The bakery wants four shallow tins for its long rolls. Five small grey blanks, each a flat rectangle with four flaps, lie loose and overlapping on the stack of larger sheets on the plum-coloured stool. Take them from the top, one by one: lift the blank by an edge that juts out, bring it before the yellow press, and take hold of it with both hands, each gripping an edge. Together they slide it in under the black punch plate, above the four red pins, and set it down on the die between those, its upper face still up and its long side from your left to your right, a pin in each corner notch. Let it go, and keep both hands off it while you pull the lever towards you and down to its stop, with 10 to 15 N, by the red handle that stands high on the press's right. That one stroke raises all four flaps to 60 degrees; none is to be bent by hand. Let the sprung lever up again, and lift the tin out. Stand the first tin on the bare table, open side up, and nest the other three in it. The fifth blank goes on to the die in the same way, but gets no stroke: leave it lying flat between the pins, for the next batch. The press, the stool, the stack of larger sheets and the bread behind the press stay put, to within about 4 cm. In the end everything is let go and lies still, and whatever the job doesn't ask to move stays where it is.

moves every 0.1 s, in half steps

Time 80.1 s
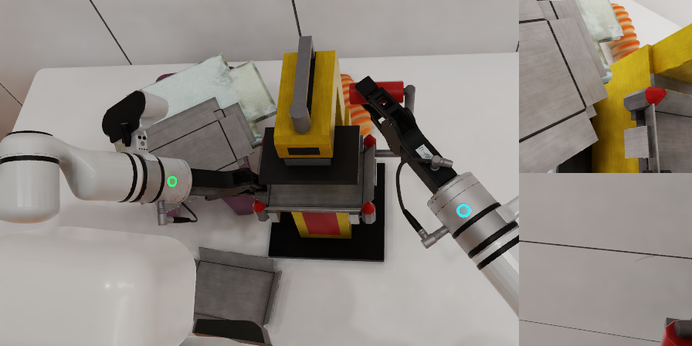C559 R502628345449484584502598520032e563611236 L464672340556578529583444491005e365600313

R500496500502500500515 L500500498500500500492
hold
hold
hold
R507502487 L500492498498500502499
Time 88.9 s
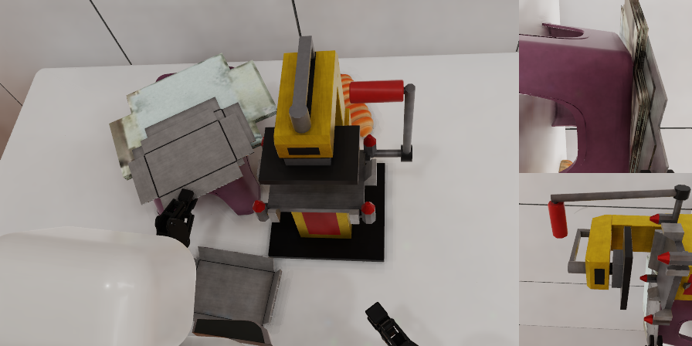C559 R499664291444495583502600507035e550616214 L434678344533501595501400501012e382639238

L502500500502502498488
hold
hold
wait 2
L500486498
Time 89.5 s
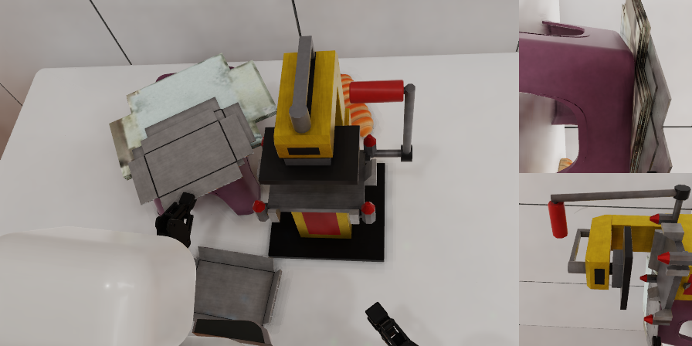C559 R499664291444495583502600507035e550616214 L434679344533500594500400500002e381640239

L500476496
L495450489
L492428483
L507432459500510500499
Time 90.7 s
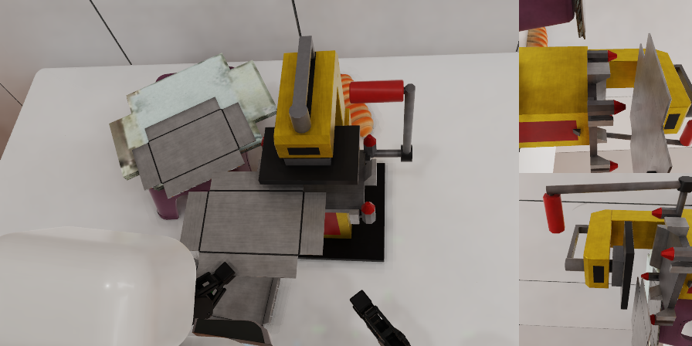C559 R494664295444496583502600507035e549617215 L457664306577496564499400495002e360630236

R470496538 L548506426504532502499
R477498531500500500483 L534504450504522502499
R484498522500500500483 L523500469502514500499
R493500513500502500489 L509500489500506500499
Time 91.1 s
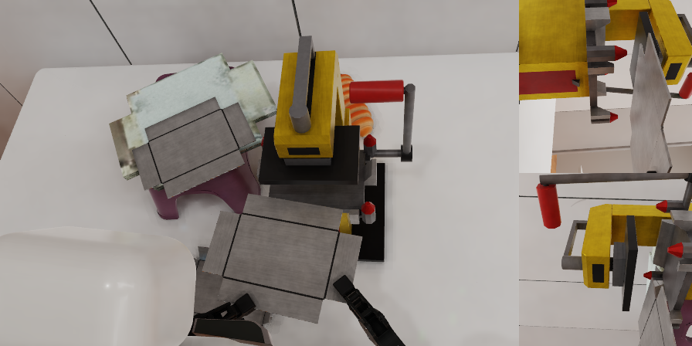C559 R489664300444496583502600507019e549619216 L463665297585495553498400494002e359630239

R499498506 L504498496
hold
hold
hold
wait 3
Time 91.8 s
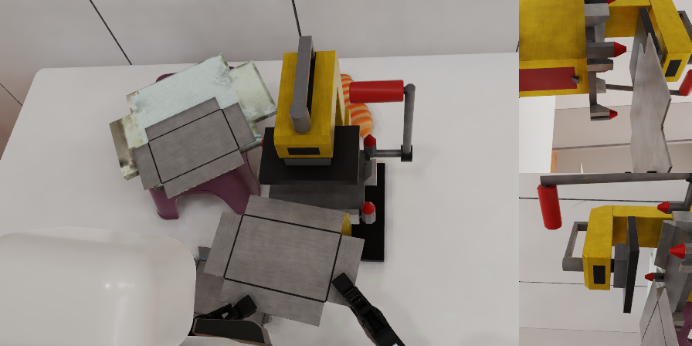C559 R489664301445495583502600507018e549619216 L463665296585495552499400494002e359630239

R500502500500500500482
R500502500500500502482
R503500512500498502491 L505500507
R509498521 L508500517500496500499
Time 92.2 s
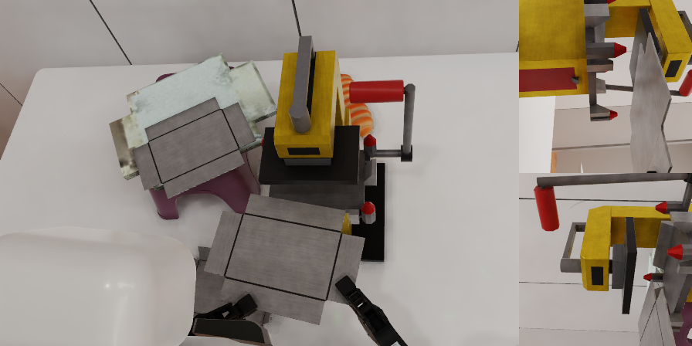C559 R490664302444495583501600506002e549619218 L464665297585495552499400494002e359631240

R520496546500492500500 L523498540500492500499
R530496567498488500500 L533498557498488500499
R536492584500486500499 L539494572498486498499
R537492590500484500499 L543494575498484498499
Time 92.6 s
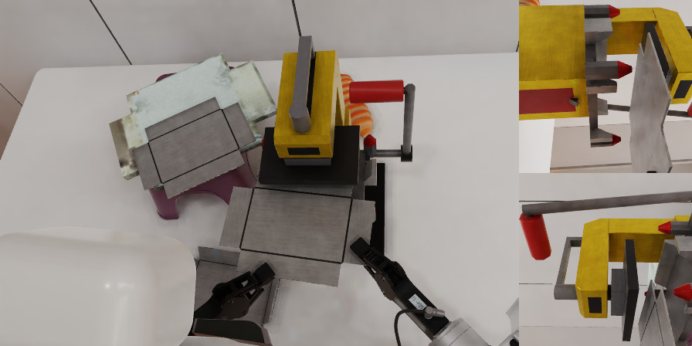C559 R496664315438497578500600504002e555619229 L470664309580496559499400495002e366635240

R533492595500486498499 L540494582496486500499
R529492595498488498499 L534494585496488500499
R520496582498490500499 L525498574496490500499e544520513
R512498569498492500499 L517500560496492498499e536516514
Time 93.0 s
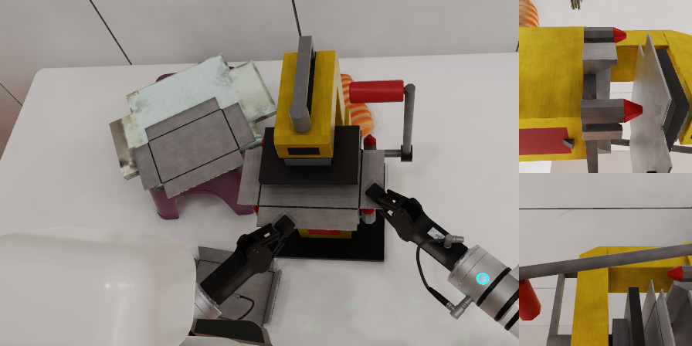C559 R501663333432499573500600502002e559619245 L476663324576498565499400497002e374639243

R505510542 L508512537
R503516522 L504520520498498500499
R501524508498500500499 L503526506
R498524504 L500526502498500500499
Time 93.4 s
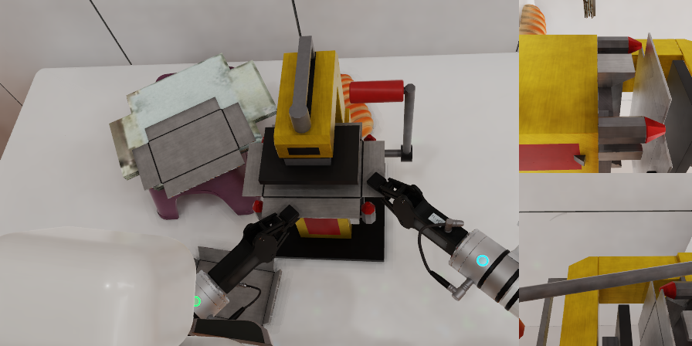C559 R502667337431499572500600501002e557621251 L477667328575499567499400499002e377641246

R498522500 L500522500
R500516500 L500518500
R500508502 L500510500
hold
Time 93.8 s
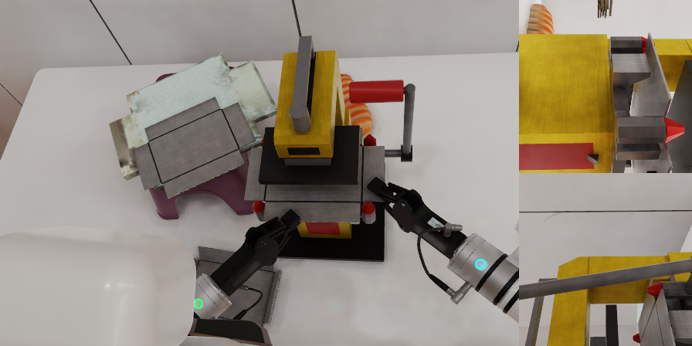C559 R502670337431499572500600501002e554623252 L477670328575499566499400499002e378641247

hold
hold
hold
R500500500498500500519 L500500500498500500516
R500500500498500500519 L500500500498500500516
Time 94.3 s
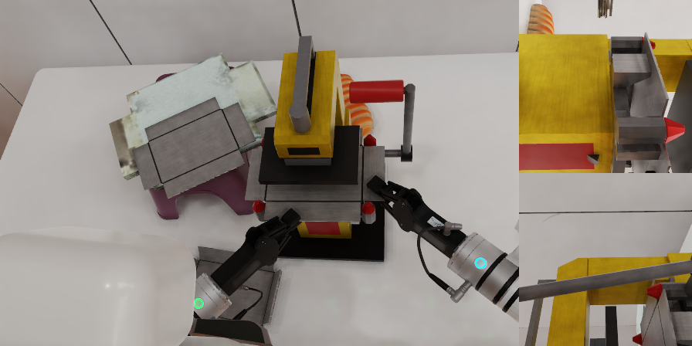C559 R502670337431500572500600501011e555623252 L477670328575499566499400499009e378641247

R511500489500500500514 L489500491498500500513
R519502476 L478504481
R536480462502504500524 L458498469497506512500
R545456454504506500524 L445490462497510525500
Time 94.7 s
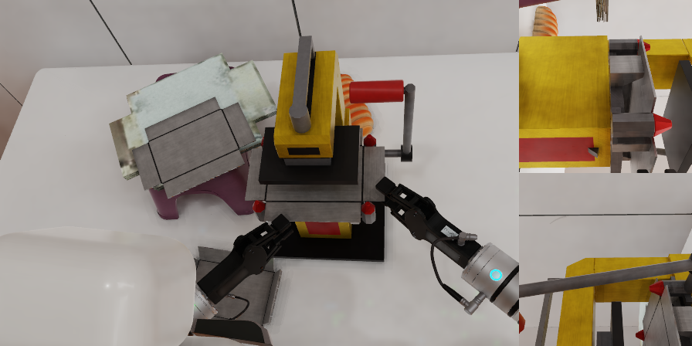C559 R505668333432499573500600502027e556622250 L473669324576502565502400500017e373639244

R533420476510514501516 L449482476495518543500
R514396500516518500500 L461478491492524555500
R501382510516518502500 L466464504495528557500
R505386511514518500500 L470468504493528559500
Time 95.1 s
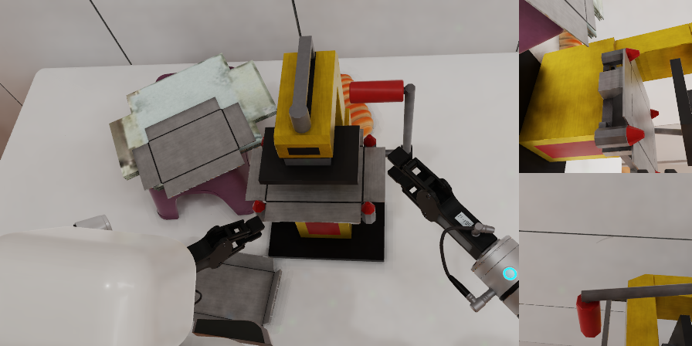C559 R510645332442489581501599514042e563611236 L463665322578536551541409503017e354628254

R496396519514516500500 L474476521495530559500
R489406527512514501500 L478482537495532559500e485422745
R473438545506508501500 L483488556499530559500e515384750
R463466561 L484494566499530557500
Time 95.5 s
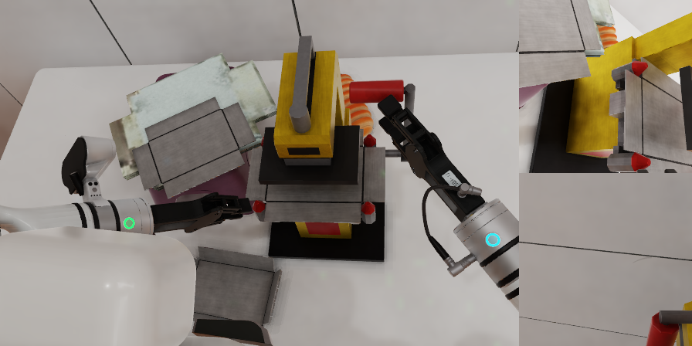C559 R507630340449483584502598521042e564608232 L459664330566568533573431497017e352614293

R464484553 L488496556501522542500
R470486536 L491494541501512526500
R484496516 L494500515499506512500
R493496505 L495500507
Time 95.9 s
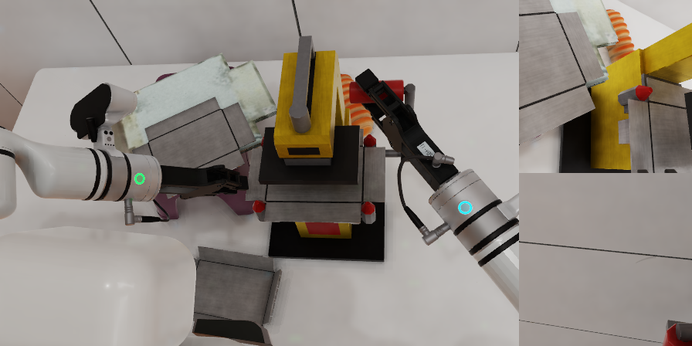C559 R503628346449483584502598521042e563611237 L458663337557577528582443491017e358600309

hold
hold
hold
hold
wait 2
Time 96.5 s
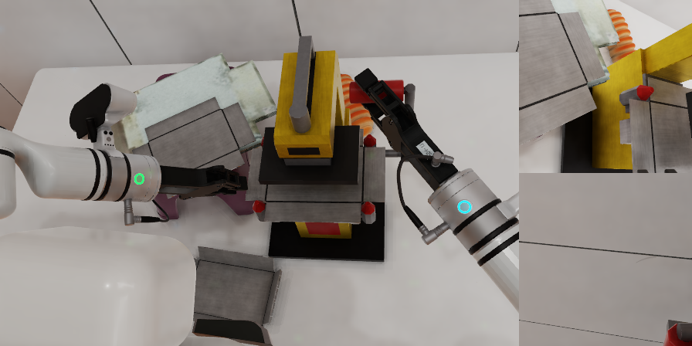C559 R503628346449483584502598521042e563611237 L457663337556578528582444490017e358600309

hold
hold
R500500500500500500460
R500500500500502500460
R499502488500502500469
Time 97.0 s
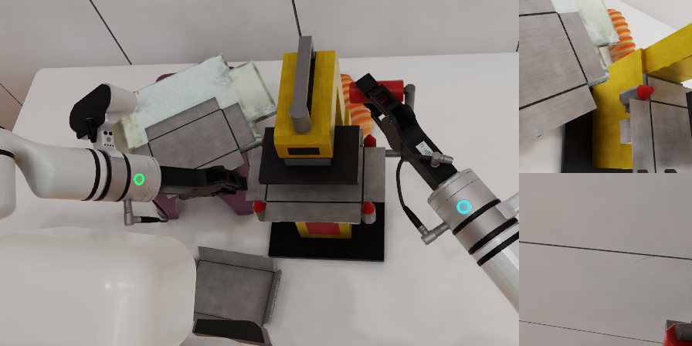C559 R502628346449484584502598520025e563611237 L457663337556578528582444490017e358600309

R495502476500500500475
R492512449500500500475
R489522427500500500475
R487538411
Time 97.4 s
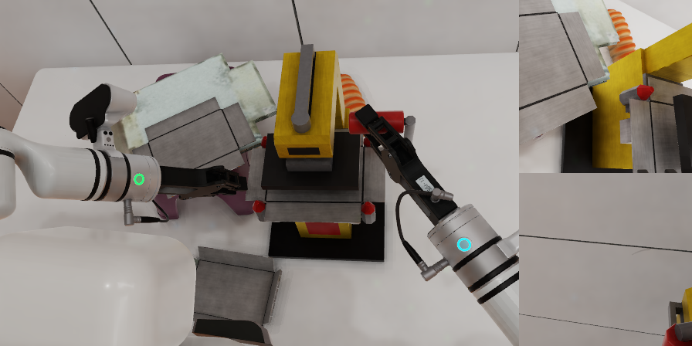C559 R501632335449484585502598520025e561611229 L457663337556578528582444490017e358600309

R487550405498500500490
R487562409
R488570415496500500490
R490568433
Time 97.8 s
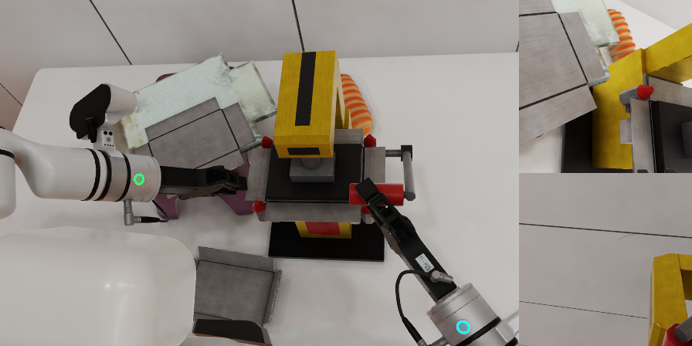C559 R499643319449485585502598519025e556613221 L457663337556578528582444490017e358600309

R491568443
R492570453494498501490
R493576455490498501490
R495582458488500499490
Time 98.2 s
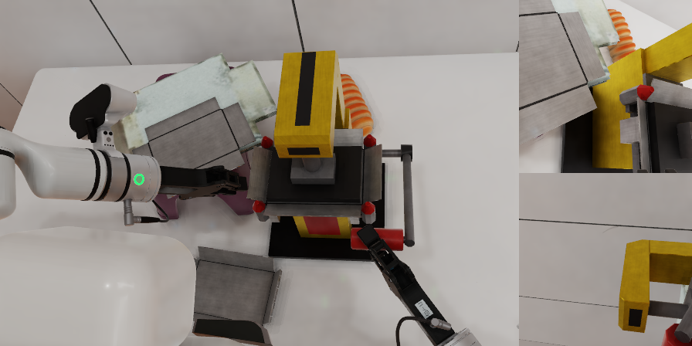C559 R498655311449486585501598517025e551619220 L457663337556578528582444490017e358600309

R496586462488500499490
R496584470488500499490
R497580476488500499490
R498568484490500499490
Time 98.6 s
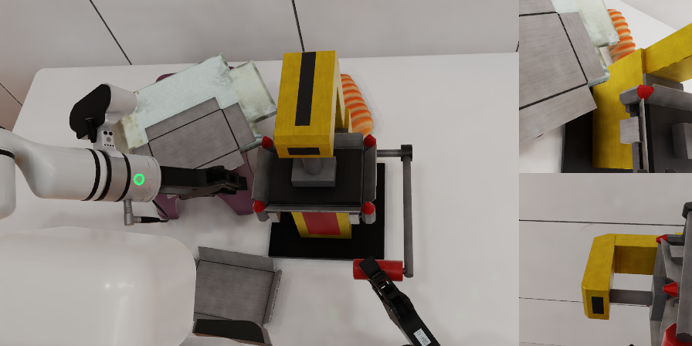C559 R498666306450489586500599513025e546625222 L457663337556578528582444490017e358600309

R499560488492498499490
R499548492494498499490
R499544492494500497490
R499532494494500497490
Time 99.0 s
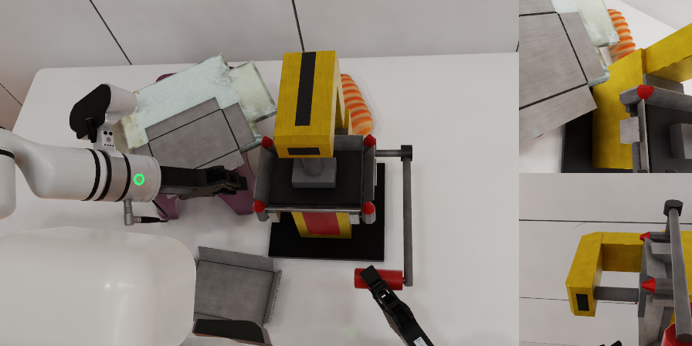C559 R498673305449488585499599513025e541630226 L457663337556578528582444490017e358600309

R499530494492500497490
R499530494491500495490
R499530494491500495490
R499530494491500495490
R499530494491500495490
R499530494491500495490
R499530494491500495490
R500516496493500495490
R500502498493500495490
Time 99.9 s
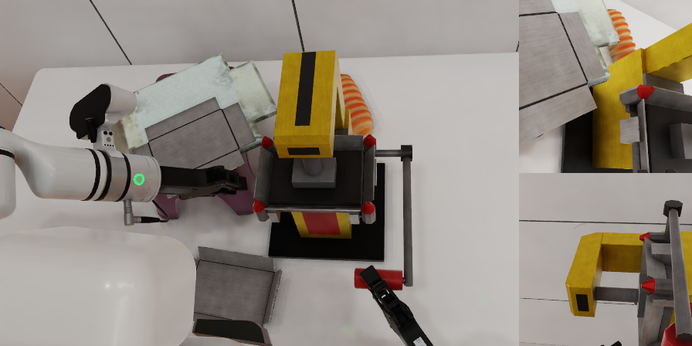C559 R498672305449490586500599512025e542629225 L457663337556578528582444490017e358600309

R501462506498500496490
R501426512504500498490
R504396532510500499490
R504386548510500499490
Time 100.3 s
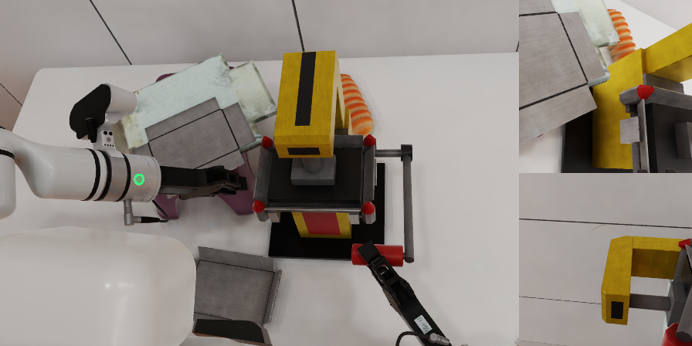C559 R498656310449487585501599516025e551619221 L457663337556578528582444490017e358600309

R506390568508500499490 L504506502
R507400578 L509510505
R509414594502498498490 L515520508
R510424604 L521526510
